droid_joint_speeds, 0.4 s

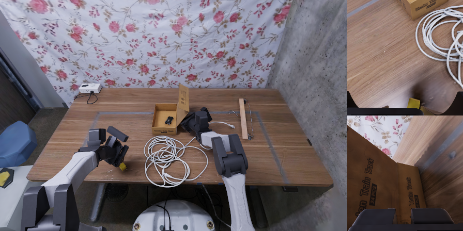R joints 13 141 95 27 -17 64, 608 -22 61, 81 49 -31, -7 -45 -89, 0. L joints 6 84 52 -21 17 33, 349 264 85, 60 -22 -77, -49 -86 -14, 52. Camera -100 -29 837, 70 3 -71, 3 -100 -2

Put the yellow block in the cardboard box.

[0.00, 0.00, 0.00, 0.00, 0.00, 0.00, 0.98, 0.20, -0.15, -0.21, 0.00, 0.13, 0.16, 0.28]
